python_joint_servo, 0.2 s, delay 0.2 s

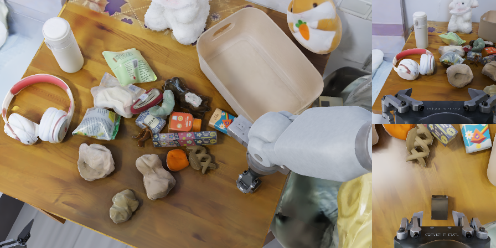R joints -136 -78 51 96 122 -30 0, 427 -158 49, -1 1 -100, 76 -65 -1, 55. L joints 128 -72 -75 -136 -28 31 30, 302 347 188, 79 -20 -58, -24 -97 0, 102. Camera 148 -17 1156, 35 2 -94, 5 -100 0
right.servo_j([-2.367, -1.369, 0.898, 1.669, 2.136, -0.521, -0.009])
right.gripper.move(0.055)
left.servo_j([2.241, -1.262, -1.307, -2.380, -0.496, 0.546, 0.529])
left.gripper.move(0.102)

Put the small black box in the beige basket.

right.servo_j([-2.397, -1.377, 0.896, 1.650, 2.133, -0.509, -0.001])
right.gripper.move(0.054)
